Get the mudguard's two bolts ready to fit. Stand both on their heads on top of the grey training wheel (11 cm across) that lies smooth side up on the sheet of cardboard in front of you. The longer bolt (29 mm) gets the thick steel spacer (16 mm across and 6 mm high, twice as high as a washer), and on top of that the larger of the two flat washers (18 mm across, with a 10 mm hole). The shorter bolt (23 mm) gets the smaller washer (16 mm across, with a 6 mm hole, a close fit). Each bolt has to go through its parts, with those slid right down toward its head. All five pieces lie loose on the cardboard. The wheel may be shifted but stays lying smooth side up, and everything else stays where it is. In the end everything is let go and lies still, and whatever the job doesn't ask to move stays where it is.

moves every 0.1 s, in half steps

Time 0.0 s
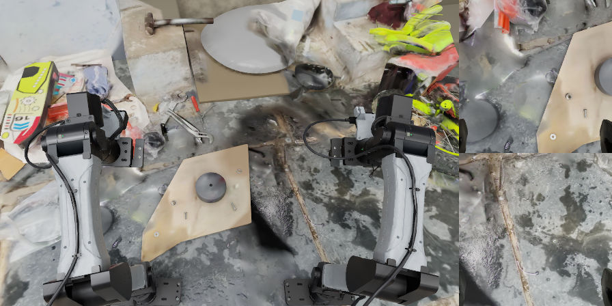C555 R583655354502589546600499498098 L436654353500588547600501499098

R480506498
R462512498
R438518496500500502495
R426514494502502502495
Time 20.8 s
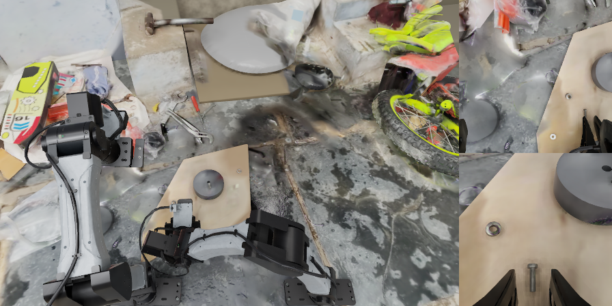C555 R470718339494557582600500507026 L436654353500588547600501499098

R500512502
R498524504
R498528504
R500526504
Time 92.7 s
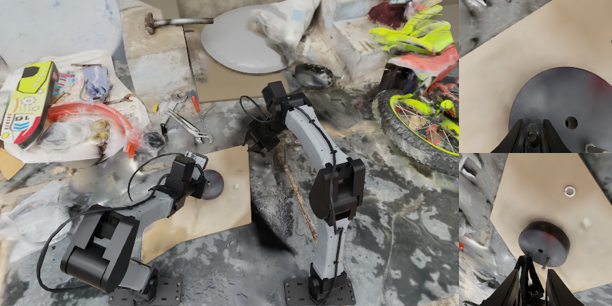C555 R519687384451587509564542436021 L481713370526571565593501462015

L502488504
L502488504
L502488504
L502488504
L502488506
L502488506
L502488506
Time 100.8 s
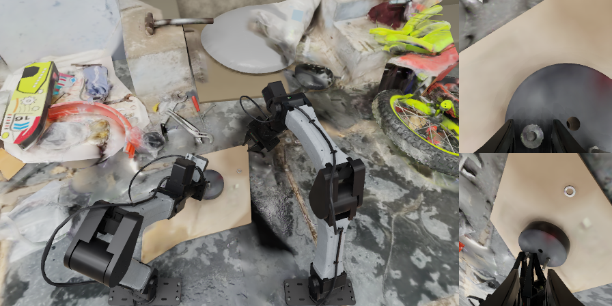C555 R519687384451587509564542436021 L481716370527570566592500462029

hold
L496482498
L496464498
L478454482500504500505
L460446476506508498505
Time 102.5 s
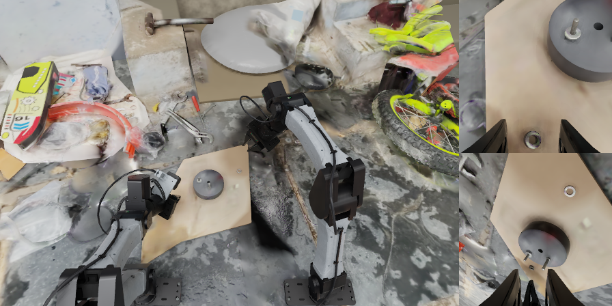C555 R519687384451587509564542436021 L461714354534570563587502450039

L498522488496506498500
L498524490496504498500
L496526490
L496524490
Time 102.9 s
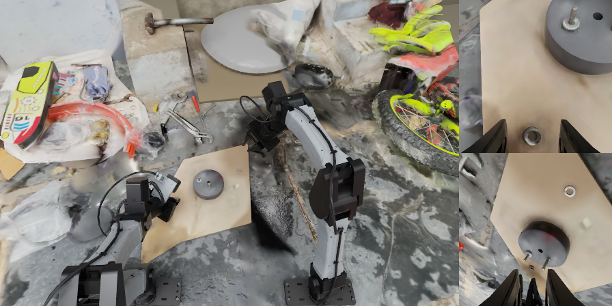C555 R519687384451587509564542436021 L460716353536569563586502449039

L498518492
L498512494
L498510494
L498510494
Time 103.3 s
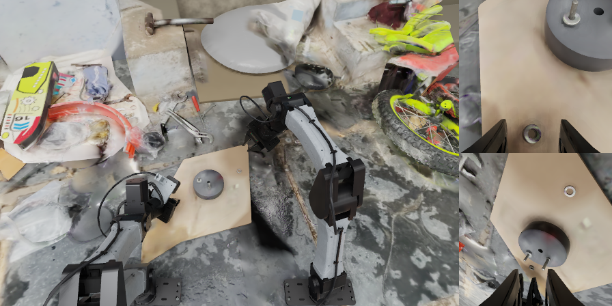C555 R519687384451587509564542436021 L460717353536570562586502448039

L500510494
L500508496
L500506496
hold
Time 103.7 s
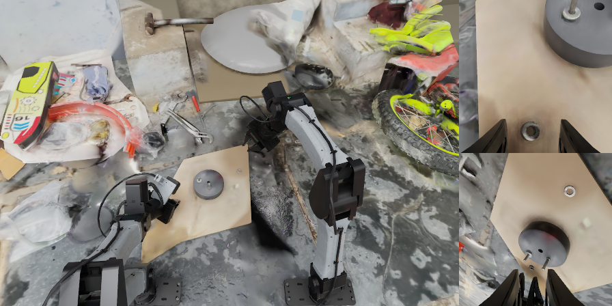C555 R519687384451587509564542436021 L460718352536570561586501448039

hold
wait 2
L496514502
L492528504
L494532502
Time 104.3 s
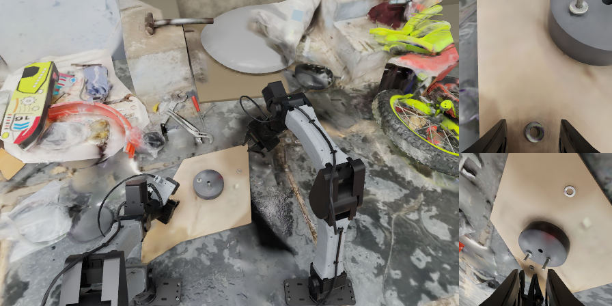C555 R519687384451587509564542436021 L459720353536570562586501449039

L498528498
L502516498
L502512500
L500508500
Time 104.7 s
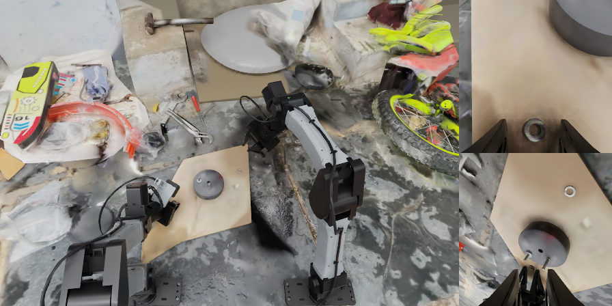C555 R519687384451587509564542436021 L459724352536571561586500449039

L500508500
L500508500
L502506500
L502508500
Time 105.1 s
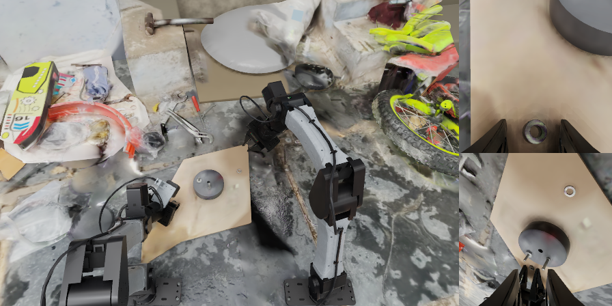C555 R519687384451587509564542436021 L459724353536570562586501449039

L500508498
L500508496
L500508496
L500508496
L500508496
L500508496
L500508496498502502495
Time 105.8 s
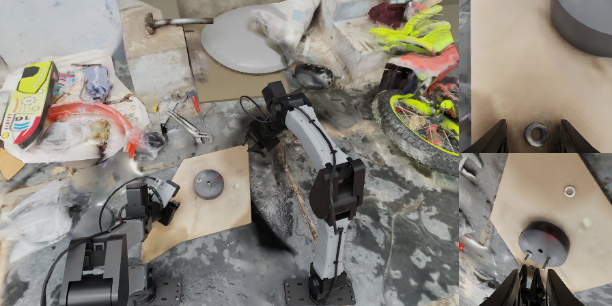C555 R519687384451587509564542436021 L459724353537569562586501448039

L500508494498502502495
L500508494496500502492
L500508494496500502492
L498508494496500502492
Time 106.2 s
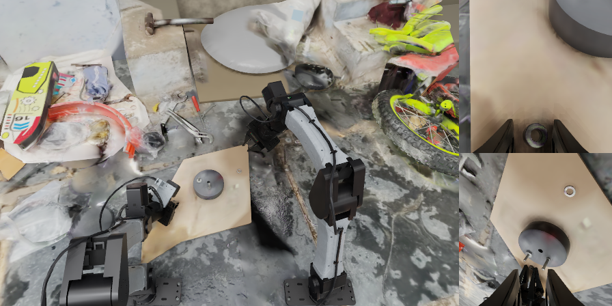C555 R519687384451587509564542436021 L459724353537569562585501448028

L498508494496500502492
L498508494496500502492
L498508496496498502492
L498508496496498502492
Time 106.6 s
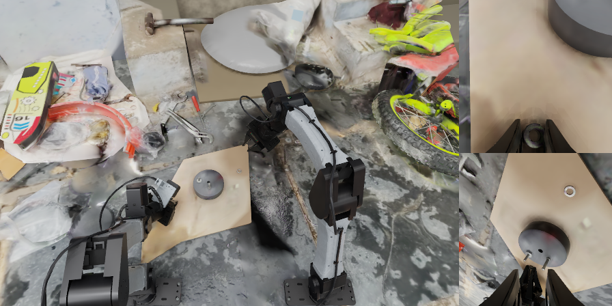C555 R519687384451587509564542436021 L459724353538569562585501447018

L498508494496498502492
L498506494496498500493
L498504496498498500493
L500504496498498500495
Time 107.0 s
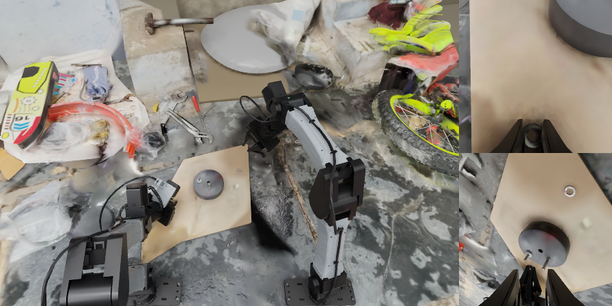C555 R519687384451587509564542436021 L459724353537569562585501447015

L500504496498498500506
L500486496
L502466496
L514440504
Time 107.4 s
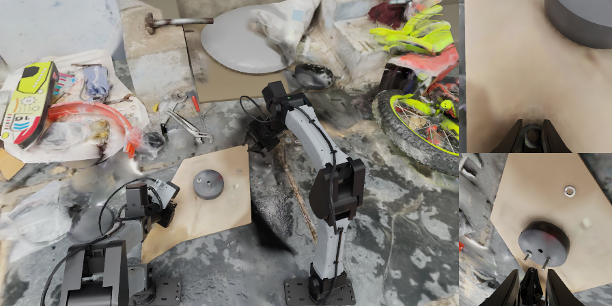C555 R519687384451587509564542436021 L459724350536573558585499448015

L528416524508498500500
L554394544514496498500
L570374564522492498500
L576378566524488496500
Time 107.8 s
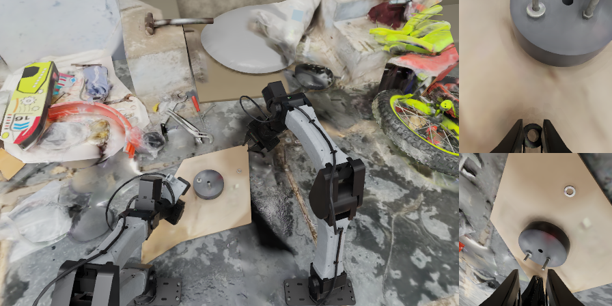C555 R519687384451587509564542436021 L469716350536576554584499445015

L568396560520484494500
L556412552518484492500
L534430544516486492500
L532440540514488492500
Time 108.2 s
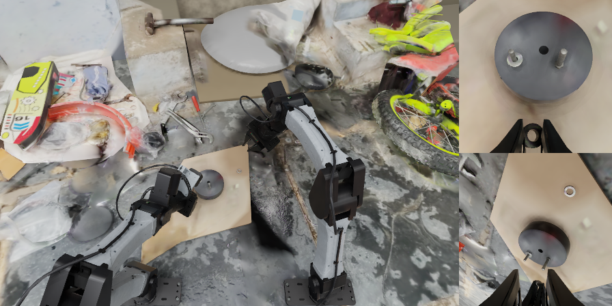C555 R519687384451587509564542436021 L477710353533575556586500449015

L538442538514492492500
L544438540516494490500
L540438540516494490500
L536440538518496490500
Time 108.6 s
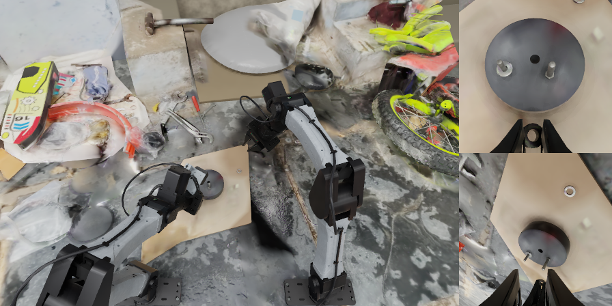C555 R519687384451587509564542436021 L481710354531577556587500451015

L534444538518496490500
L532448536518498490500
L534448538518498488500
L534448538518498488500
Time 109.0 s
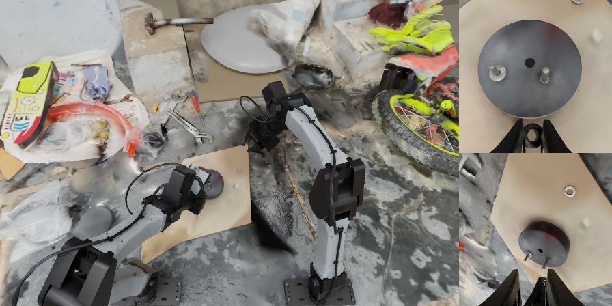C555 R519687384451587509564542436021 L482711354530577556587501452015

L532448536518498488500
L528444536518498488500
L526442534518500488500
L524442534518500488500
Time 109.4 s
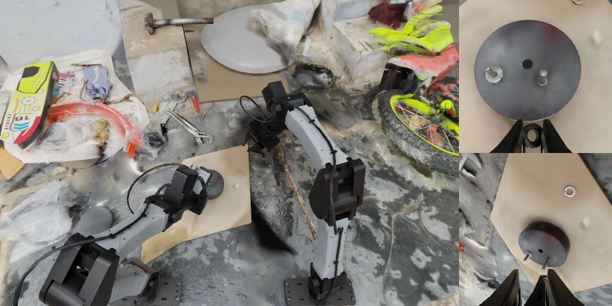C555 R519687384451587509564542436021 L483712355530577556588501452015

L526442534518500488500
L526440534518500488500
L520454526514500490500
L510474514508500494500
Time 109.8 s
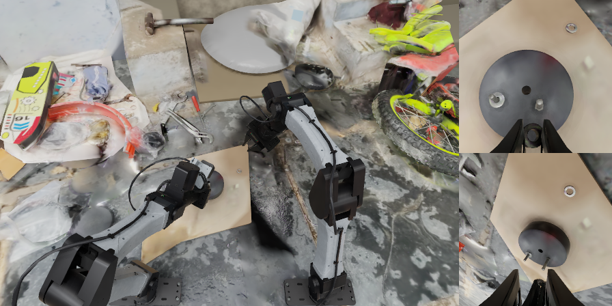C555 R519687384451587509564542436021 L486706359533572561588500453015

L504486504
L504490502
L502490502
L502490502
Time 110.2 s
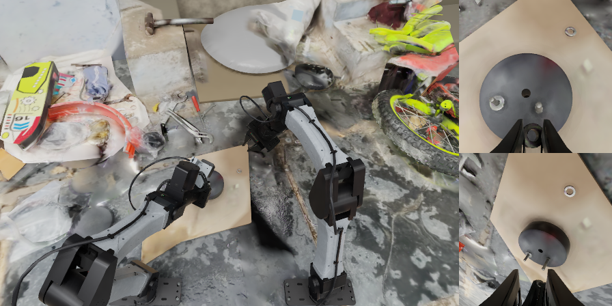C555 R519687384451587509564542436021 L486705359533571562588500453015

L502492502
hold
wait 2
L504500504
L508498510
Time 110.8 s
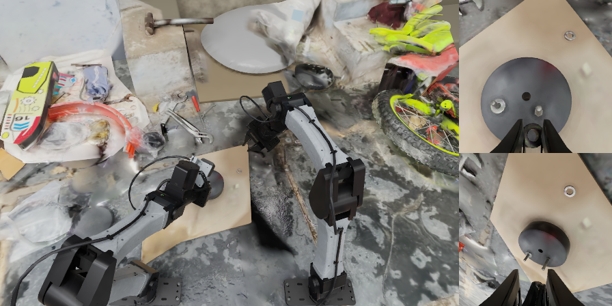C555 R519687384451587509564542436021 L486704359533571562588500453015

L512500514
L514510516
L510518508
L508520506
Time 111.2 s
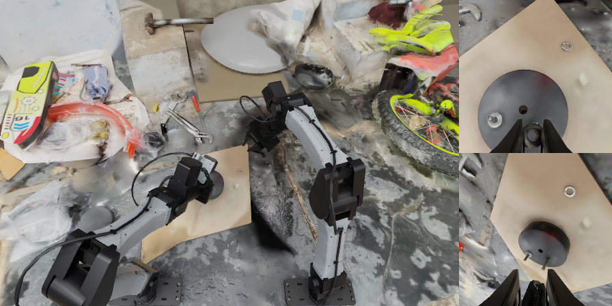C555 R519687384451587509564542436021 L489703362535569563588500452015

L508520508
L506518508
L502522506
L502524504
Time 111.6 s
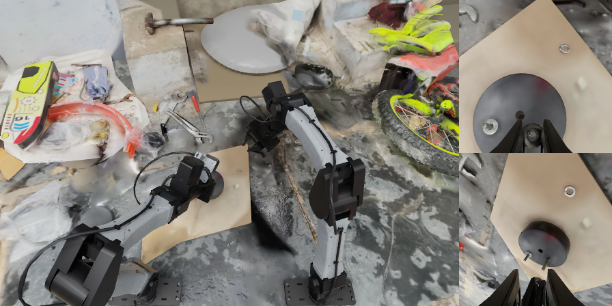C555 R519687384451587509564542436021 L490704363535569563588499452015

L500524504
L498526500496498504500
L496524498496498504500
L494524496494498506500
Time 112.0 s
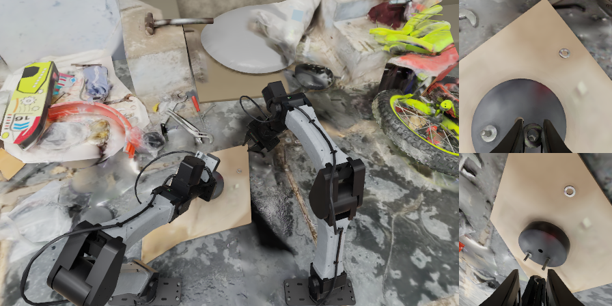C555 R519687384451587509564542436021 L491704364536568564588499452015

L494528494494498506500
L494528494494500506500
L494526494494500506500
L494522494494500504500
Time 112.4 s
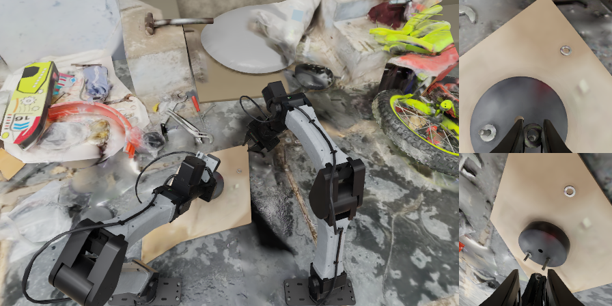C555 R519687384451587509564542436021 L491705364535569564588500452015

L494516494
L494514494
L494512494
L496512494
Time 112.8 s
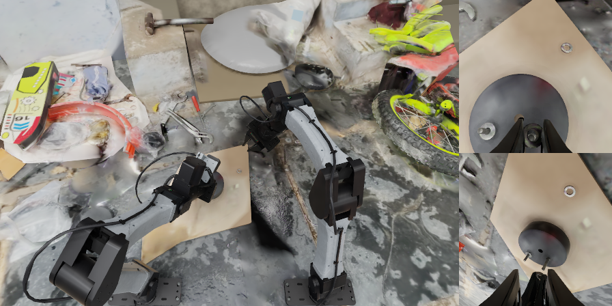C555 R519687384451587509564542436021 L491706364535570563588500452015

L496510496
L496506498
hold
hold
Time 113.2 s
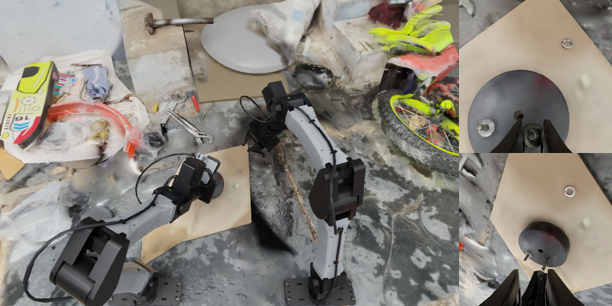C555 R519687384451587509564542436021 L490707363534570562588500452015

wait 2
L498502500
L498502500
L496504500
L496502502
L496502504
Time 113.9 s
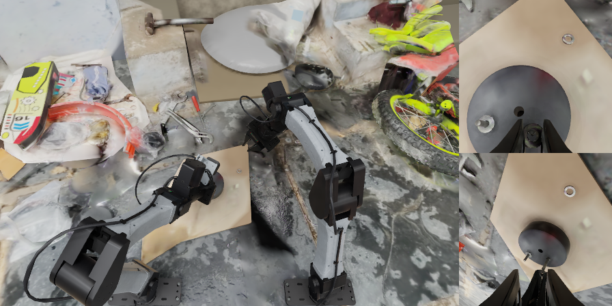C555 R519687384451587509564542436021 L490708363534571562587500452015

L498500506
L498502504
L498500504
L498498504
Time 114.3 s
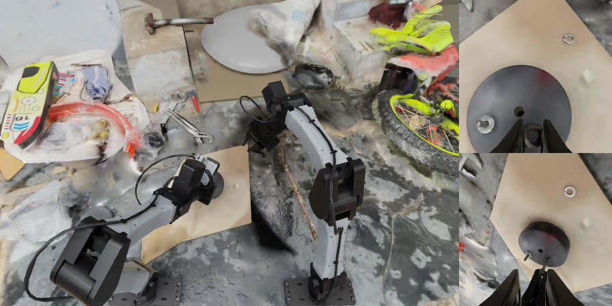C555 R519687384451587509564542436021 L490708363534571562588501452015

L498498504
L498498504
L498498504
hold
hold
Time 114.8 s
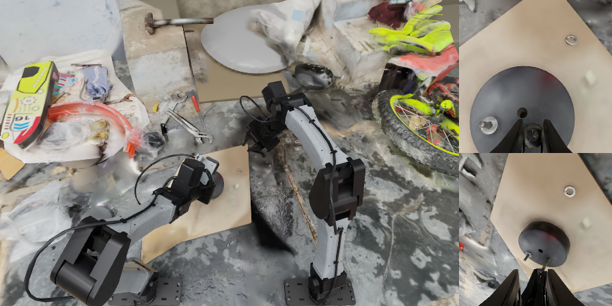C555 R519687384451587509564542436021 L489708363534571562588500452015

hold
hold
L504500500
L504500498
L504500498
L506498498
L506498498
L506498498
L504498498
L504498498
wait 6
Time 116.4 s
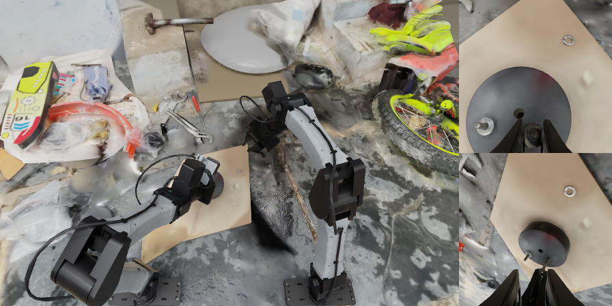C555 R519687384451587509564542436021 L490708363534571562588500452015

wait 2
L500500500502502504500
L500500502504506508500
L498500502506510512500
L498502502508512514500
L498502502506510510500
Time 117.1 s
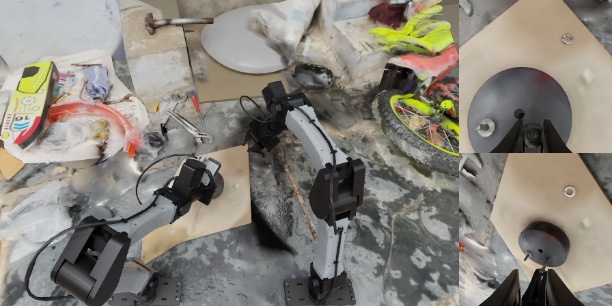C555 R519687384451587509564542436021 L490708363534571562586504449015

L500502502504508508500
L500504502502506506500
L500504502
L500504502
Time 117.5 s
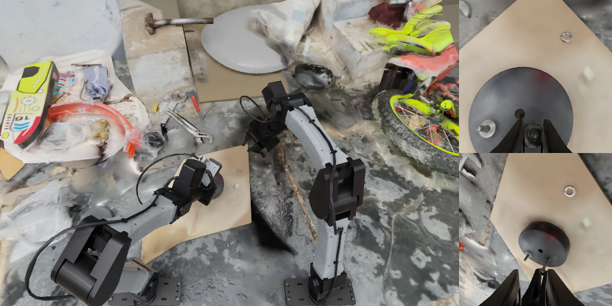C555 R519687384451587509564542436021 L490709363534571562585506447015

L500504502
hold
L500502502
L498504500
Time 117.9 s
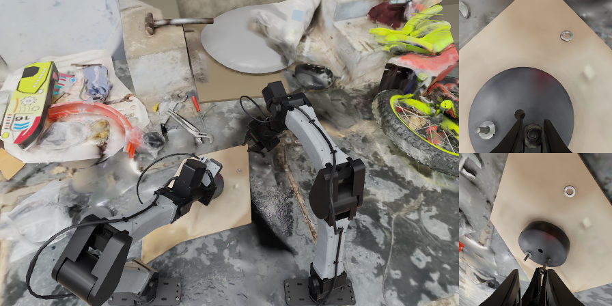C555 R519687384451587509564542436021 L490709363534571562584507446015

hold
L498504500
L498506498
L498506498
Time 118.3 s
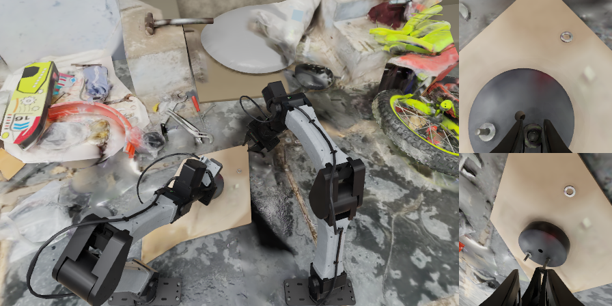C555 R519687384451587509564542436021 L490709363534571562584507446015

L498506498
L498508496
L498508498
L498508496
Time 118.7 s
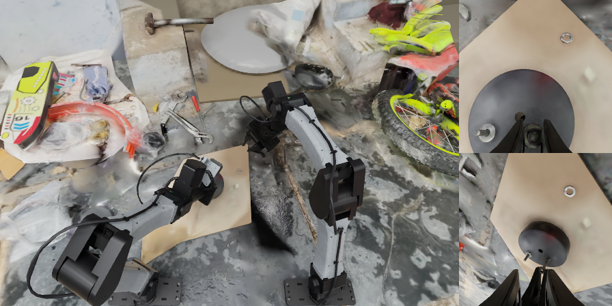C555 R519687384451587509564542436021 L490709364534570563584508446015

L498508496
L498508496
L498508496
L498508496
L498506496
L498506496
L498506496
L498506496
L498506496
L498506496
L498506498
L498506498
L500506496
L500506496
L498504498
L498504498
L498504498
L500504498
L500504498
L498502498
hold
L500500500
L500496500
L500496500
L502494502
L502492502
L500490502
L500488502498492492500
L502488502494484484500
L502486502494484486500
